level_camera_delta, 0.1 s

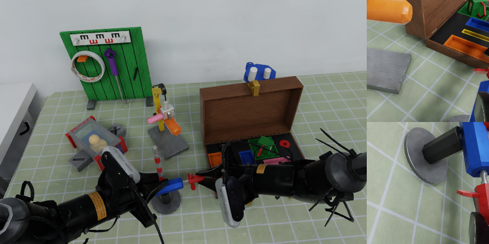R 18 522 295, -80 50 33, -19 -73 66, 15. L -74 489 270, 71 42 56, 62 0 -79, 10. Camera 588, -4 75 66, 100 5 0

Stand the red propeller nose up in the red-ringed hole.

R512500500498501499485 L499501500499499500490
